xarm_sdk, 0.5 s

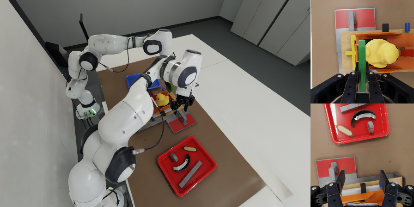R 557 -210 328, -13 -18 -97, -99 7 12, 66. L 629 56 303, 2 -27 -96, -100 1 -3, 13. Camera 245 -528 951, 26 55 -79, 90 -43 0
right.set_servo_cartesian([557.0, -210.2, 327.9, 172.8, -11.0, -92.5])
right.set_gripper_position(645)
left.set_servo_cartesian([628.9, 55.7, 303.3, -178.4, -15.6, -91.2])
left.set_gripper_position(126)

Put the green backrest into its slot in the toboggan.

right.set_servo_cartesian([548.6, -269.2, 309.3, 175.8, -17.1, -116.5])
left.set_servo_cartesian([642.6, 34.3, 259.9, -179.6, -13.9, -89.7])
left.set_gripper_position(0)
